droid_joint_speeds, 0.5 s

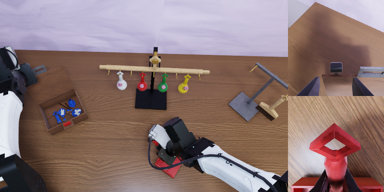R joints 35 95 47 -15 -10 -18, 274 -13 59, 25 41 -88, 83 -56 -2, 14. L joints 23 105 89 -25 -5 -3, 470 479 239, 65 38 -66, 51 -86 0, 39. Camera 66 59 849, 47 -1 -88, 1 -100 2

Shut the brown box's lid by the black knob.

[0.01, 0.00, 0.00, 0.01, 0.01, 0.00, 1.00, 0.00, 0.00, 0.00, 0.00, 0.00, 0.00, 0.58]
